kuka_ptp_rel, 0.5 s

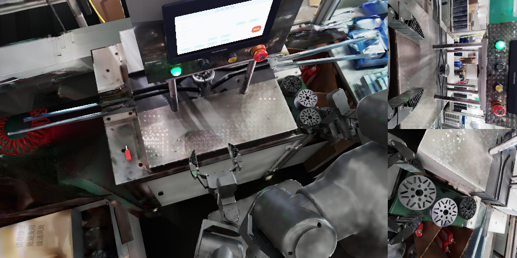R joints 21 -56 29 -133 -60 29 -43, 289 -184 378, 59 14 -79, 23 -97 -1, 88. L joints 50 47 -16 -121 18 -25 27, 299 219 502, 96 -20 -17, -20 -98 0, 105. Camera 28 394 1423, 35 -15 -93, -40 -92 0

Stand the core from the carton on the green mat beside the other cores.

R: PTP_REL {A1 3.73, A2 -6.98, A3 -6.02, A4 -10.13, A5 -8.78, A6 0.65, A7 -6.35}
R: GRIP(104.8)
